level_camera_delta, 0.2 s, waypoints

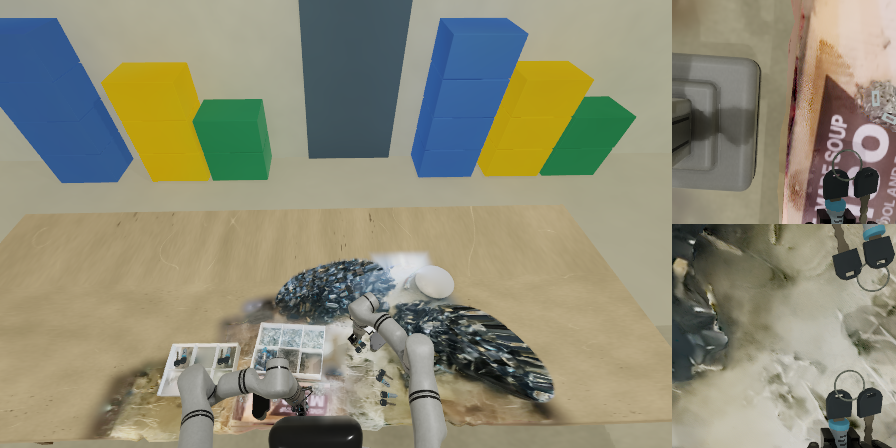R 92 1184 507, -1 99 11, -76 7 -64, 13. L -91 1159 269, 15 99 1, -12 1 99, 12. Camera 1208, 1 73 68, 100 -1 0

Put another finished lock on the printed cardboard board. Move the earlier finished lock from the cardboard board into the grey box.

R492474499500514502487 L481473507501490501488
